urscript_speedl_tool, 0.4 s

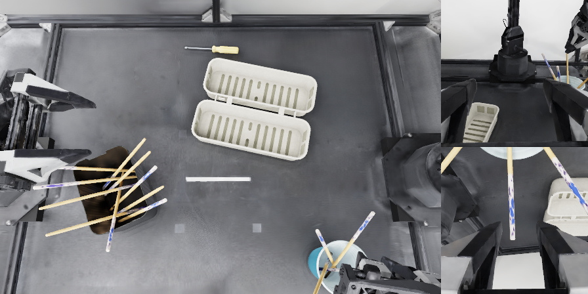R 219 459 -35, 9 89 44, -98 0 20, 28. L -172 356 131, 100 -4 2, 2 -2 -100, 57. Camera 691, 0 96 28, 100 0 0

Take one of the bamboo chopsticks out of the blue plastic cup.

speedl(in_tool([-0.056, -0.019, 0.079, -0.01, 0.00, -0.01]), a=5) # right
rq_move(180) # right
speedl(in_tool([0.000, 0.000, 0.000, 0.00, 0.00, 0.00]), a=5) # left
rq_move(0) # left
